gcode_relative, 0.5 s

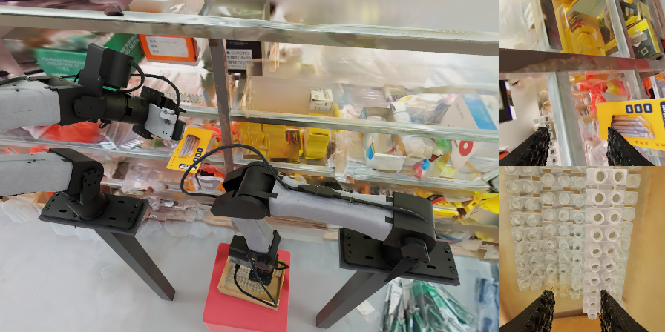R 53 -60 310, 6 1 -100, 98 -16 6, 33. L 220 179 794, 57 -52 -64, -64 21 -74, 40. Camera -243 -64 1243, 61 10 -78, 16 -99 0

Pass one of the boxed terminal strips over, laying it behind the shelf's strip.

T1 G91 G1 X0.4 Y-0.4 Z0.1 A-0.1 B-0.1 C-0.2 S32.4
T2 G91 G1 X0.0 Y0.0 Z0.0 A0.0 B0.0 C0.0 S40.5
